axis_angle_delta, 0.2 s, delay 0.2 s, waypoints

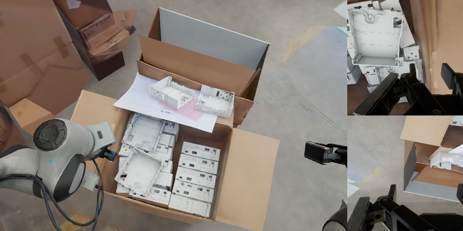R 347 -354 614, 49 -1 -87, 1 100 -1, 88. L 375 231 330, 19 -3 -98, 29 96 3, 44. Camera 151 -24 1148, 42 3 -91, 8 -100 0

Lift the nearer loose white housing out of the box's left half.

left position: 1.3 -3.4 -5.5; rotation: 0.05 0.82 -0.57 4.8; gripper: 3.8
